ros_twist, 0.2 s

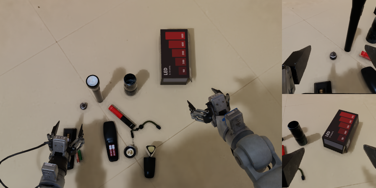R 400 -254 290, 75 27 -61, 35 -94 1, 91. L 381 191 185, 88 -23 -42, -25 -97 0, 80. Camera 97 -21 1460, 27 -3 -96, -12 -99 0

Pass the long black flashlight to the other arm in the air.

right_twist: {linear: {x: 0.099, y: 0.089, z: 0.057}, angular: {x: 0.04, y: 0.00, z: 0.13}}
right_gripper: {position: 0.090}
left_twist: {linear: {x: 0.056, y: -0.051, z: -0.066}, angular: {x: -0.05, y: -0.16, z: -0.07}}
left_gripper: {position: 0.080}
